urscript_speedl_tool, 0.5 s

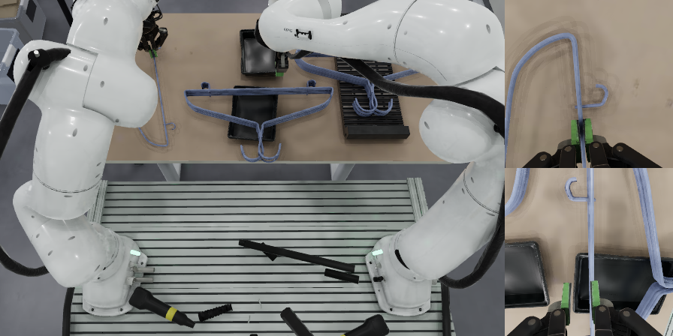R 75 810 685, -1 100 0, 2 0 -100, 19. L -330 906 833, 0 100 0, 97 0 23, 4. Camera 945, 0 91 42, 100 0 0

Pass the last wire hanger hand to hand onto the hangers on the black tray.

speedl(in_tool([-0.097, -0.025, -0.026, 0.00, 0.01, 0.00]), a=5) # right
rq_move(194) # right
speedl(in_tool([-0.002, -0.010, -0.110, 0.00, 0.01, -0.40]), a=5) # left
rq_move(255) # left
